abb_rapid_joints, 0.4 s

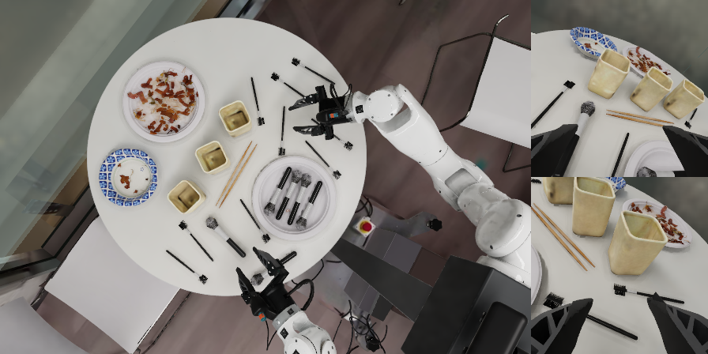R joints -90 -67 107 -102 -21 21 64, 496 -267 130, 71 42 -57, 66 -69 30, 46. L joints 104 -33 -73 -136 -84 10 38, 418 141 187, 83 -29 -47, -8 -90 42, 72. Camera 457 -30 1112, 3 -5 -100, -87 -49 0
T_ROB_R: MoveAbsJ [-90.0,-67.2,107.0,-102.2,-20.6,20.8,63.6], vmax, fine, tool0;
T_ROB_R: g_MoveTo 46.4;
T_ROB_L: MoveAbsJ [104.4,-32.9,-72.5,-136.1,-83.5,10.2,38.3], vmax, fine, tool0;
T_ROB_L: g_MoveTo 72.0;

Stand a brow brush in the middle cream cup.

T_ROB_R: MoveAbsJ [-76.4,-59.5,94.9,-89.8,-28.5,14.3,65.2], vmax, fine, tool0;
T_ROB_R: g_MoveTo 27.4;
